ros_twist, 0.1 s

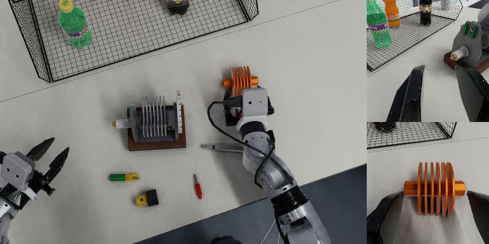R 420 -169 41, 93 -8 -35, -8 -100 1, 64. L 336 221 126, 72 -67 -20, -68 -73 -1, 31. Camera 87 22 917, 31 -5 -95, -17 -99 0

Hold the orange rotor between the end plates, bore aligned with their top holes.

right_twist: {linear: {x: 0.030, y: 0.001, z: -0.009}, angular: {x: -0.03, y: 0.07, z: 0.03}}
right_gripper: {position: 0.065}
left_twist: {linear: {x: 0.000, y: 0.000, z: 0.000}, angular: {x: 0.00, y: 0.00, z: 0.00}}
left_gripper: {position: 0.031}
